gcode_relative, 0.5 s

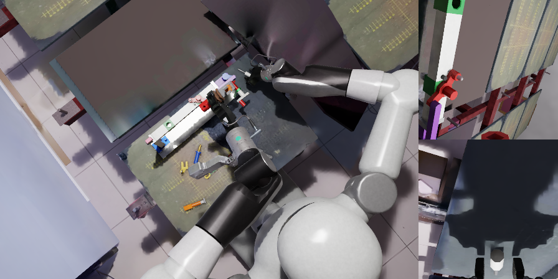R 503 -280 -6, 38 12 -92, -33 95 -1, 28. L 461 -68 350, 82 -21 -54, 58 27 77, 38. Camera 329 67 1302, 6 -5 -100, -63 -77 0

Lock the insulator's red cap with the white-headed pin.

T1 G91 G1 X4.1 Y1.0 Z-9.4 A0.0 B0.0 C0.0 S22.9
T2 G91 G1 X0.0 Y0.0 Z0.0 A0.0 B0.0 C0.0 S27.8
